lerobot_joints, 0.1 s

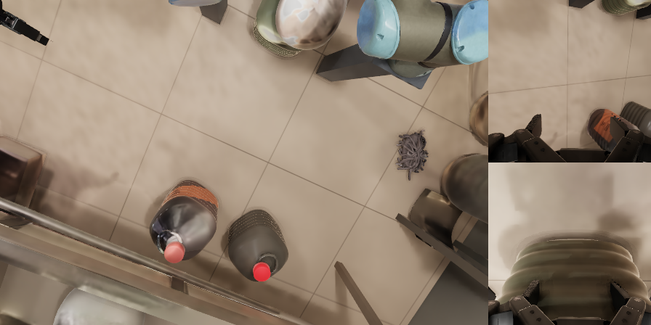R joints 109 13 83 -152 -76 198, 217 -15 116, -60 5 -80, -5 -100 -2, 88. L joints 206 -59 114 -129 -71 -65, -402 621 637, -18 -41 -89, 1 -91 42, 87. Camera -314 85 1531, -18 -14 -97, 43 -90 5
{"right_j1.pos": 108.9, "right_j2.pos": 13.0, "right_j3.pos": 83.3, "right_j4.pos": -151.9, "right_j5.pos": -75.8, "right_j6.pos": 197.9, "right_grip.pos": 100, "left_j1.pos": 205.7, "left_j2.pos": -58.5, "left_j3.pos": 114.3, "left_j4.pos": -128.5, "left_j5.pos": -70.6, "left_j6.pos": -64.6, "left_grip.pos": 99}

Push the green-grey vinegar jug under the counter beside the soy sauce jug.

{"right_j1.pos": 109.3, "right_j2.pos": 13.1, "right_j3.pos": 84.4, "right_j4.pos": -151.8, "right_j5.pos": -75.5, "right_j6.pos": 198.3, "right_grip.pos": 100, "left_j1.pos": 205.7, "left_j2.pos": -58.5, "left_j3.pos": 114.3, "left_j4.pos": -128.5, "left_j5.pos": -70.6, "left_j6.pos": -64.6, "left_grip.pos": 99}
